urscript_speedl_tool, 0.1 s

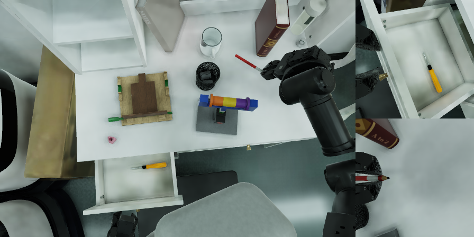R 328 915 371, -28 93 26, -56 6 -83, 10. L -201 1054 -164, -4 88 47, 95 17 -24, 36. Camera 1003, 0 98 20, 100 0 0

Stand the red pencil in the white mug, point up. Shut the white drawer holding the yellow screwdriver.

speedl(in_tool([-0.040, -0.012, -0.029, 0.05, -0.06, -0.14]), a=5) # right
rq_move(255) # right
speedl(in_tool([0.011, -0.005, 0.007, 0.00, 0.03, -0.02]), a=5) # left
rq_move(156) # left
